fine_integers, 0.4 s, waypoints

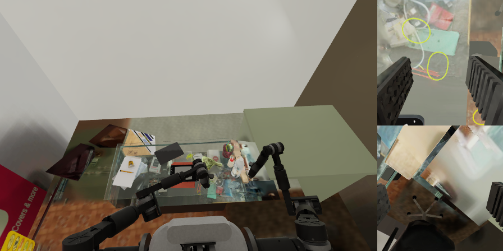R 483 -430 96, 0 0 -100, 67 -75 0, 80. L 461 -113 47, 0 -27 -96, -100 -1 1, 43. Camera -43 21 1268, 64 -2 -77, -5 -100 -2
48272,-42999,9558,29350,11200,-37,8000,46105,-11339,4701,20820,-20612,2837,4347

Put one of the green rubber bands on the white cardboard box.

48276,-43003,9562,29355,11190,-61,8000,45942,-12017,2211,20819,-20609,2840,4370
